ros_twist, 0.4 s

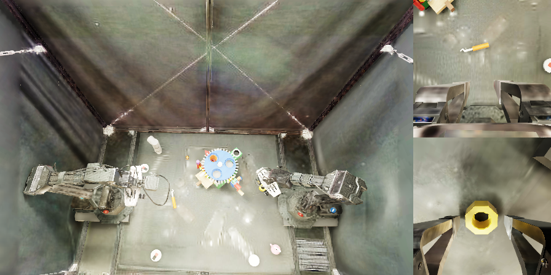R 98 -300 17, 0 0 -100, -87 -50 0, 54. L 3 255 275, 0 -29 -96, -100 0 0, 30. Camera -223 0 1250, 44 0 -90, 2 -100 1

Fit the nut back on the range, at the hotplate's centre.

right_twist: {linear: {x: -0.001, y: -0.001, z: 0.000}, angular: {x: 0.01, y: -0.01, z: -0.01}}
right_gripper: {position: 0.011}
left_twist: {linear: {x: 0.001, y: 0.000, z: 0.000}, angular: {x: 0.00, y: 0.00, z: 0.00}}
left_gripper: {position: 0.030}
